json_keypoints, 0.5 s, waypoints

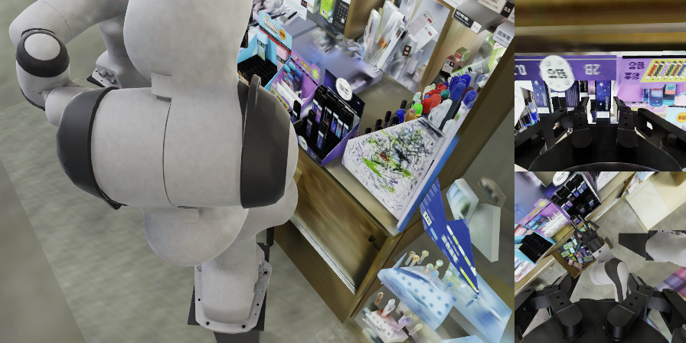R 184 -102 429, -1 -3 -100, -54 -84 3, 85. L 338 -81 71, 100 7 5, -7 100 0, 35. Camera -125 -739 925, 27 52 -81, 88 -47 0
{"right": {"points": [185.1, -99.0, 549.1, 212.4, -58.2, 427.7, 155.7, -146.4, 430.7]}, "left": {"points": [218.4, -90.0, 65.5, 335.9, -53.7, 71.4, 340.0, -108.6, 71.2]}}

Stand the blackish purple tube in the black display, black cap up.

{"left": {"points": [214.6, -89.6, 65.1, 331.9, -52.5, 71.2, 336.3, -107.7, 71.0]}}
